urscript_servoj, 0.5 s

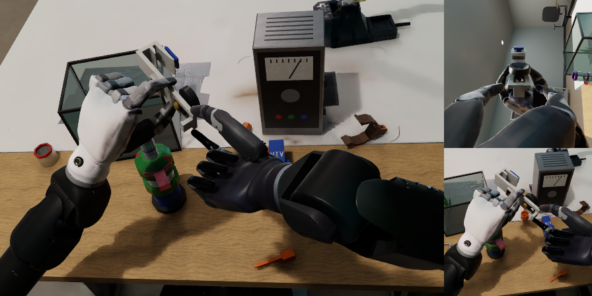R joints -55 -43 44 -46 157 -25 -64, 378 -21 295, 65 72 23, 15 18 -97, 45, tips -19 70 181, -20 137 190, -26 87 129, -44 91 126, -64 96 121. L joints -28 18 -27 -14 71 -1 30, 417 19 306, 64 -76 -6, -11 -17 98, 30, tips 10 94 158, 9 155 163, 19 114 109, 37 109 105, 54 114 103. Camera 12 -189 710, 60 23 -76, 19 -97 -14
servoj([-0.9663, -0.7512, 0.7664, -0.8040, 2.7439, -0.4411, -1.1216]) # right
rq_move(119) # right
set_thumb([-0.019, 0.070, 0.181]) # right
set_index([-0.020, 0.137, 0.190]) # right
set_middle([-0.026, 0.087, 0.129]) # right
set_ring([-0.044, 0.091, 0.126]) # right
set_little([-0.064, 0.096, 0.121]) # right
servoj([-0.4971, 0.3085, -0.4660, -0.2400, 1.2473, -0.0248, 0.5180]) # left
rq_move(158) # left
set_thumb([0.010, 0.094, 0.158]) # left
set_index([0.009, 0.155, 0.163]) # left
set_middle([0.019, 0.114, 0.109]) # left
set_ring([0.037, 0.109, 0.105]) # left
set_little([0.054, 0.114, 0.103]) # left

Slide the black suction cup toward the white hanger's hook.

servoj([-0.9880, -0.7301, 0.7766, -0.7836, 2.7389, -0.4505, -1.1220]) # right
rq_move(117) # right
rq_move(255) # left
set_ring([0.036, 0.109, 0.105]) # left
